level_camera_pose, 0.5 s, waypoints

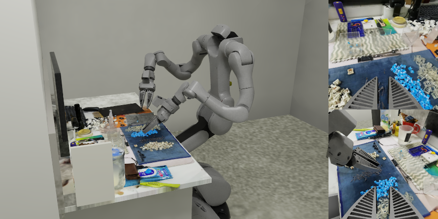R -119 661 1872, -9 69 -72, -99 -1 12, 26. L -109 753 1723, -70 71 0, -5 -5 100, 21. Camera 816, 0 34 94, 100 0 0
R470665718491569428401499512026 L473688681430571500495495600021

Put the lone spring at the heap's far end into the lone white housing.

R468665718494571430400500509023 L465694681430572499499500600019
